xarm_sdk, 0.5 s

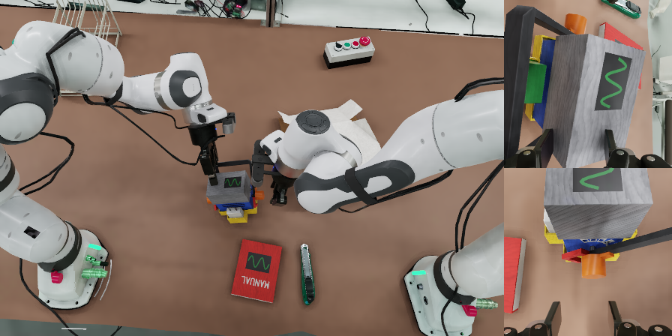R 193 -42 123, -8 17 -98, 100 1 -8, 48. L 224 135 129, -67 -25 -70, -72 -2 69, 51. Camera -200 1 1110, 43 3 -90, 8 -100 1
right.set_servo_cartesian([193.1, -42.2, 122.9, -175.3, -9.8, 89.9])
right.set_gripper_position(458)
left.set_servo_cartesian([224.3, 134.7, 128.5, 135.3, -9.9, -79.1])
left.set_gripper_position(493)

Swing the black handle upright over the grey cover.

right.set_servo_cartesian([193.5, -42.3, 123.2, -175.5, -9.7, 89.8])
right.set_gripper_position(462)
left.set_servo_cartesian([224.2, 134.6, 129.3, 135.2, -9.9, -79.0])
left.set_gripper_position(482)
